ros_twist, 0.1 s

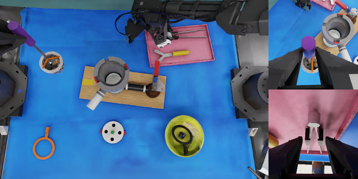R 230 -151 27, 4 -63 -77, 99 12 -4, 32. L 26 204 375, 42 -56 -71, -80 -60 0, 16. Camera -129 7 668, 21 -3 -98, 1 -100 3

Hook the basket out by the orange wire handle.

right_twist: {linear: {x: 0.008, y: 0.017, z: 0.062}, angular: {x: 0.15, y: -0.05, z: 0.00}}
right_gripper: {position: 0.033}
left_twist: {linear: {x: -0.073, y: -0.080, z: 0.018}, angular: {x: 0.00, y: -0.05, z: -0.72}}
left_gripper: {position: 0.000}
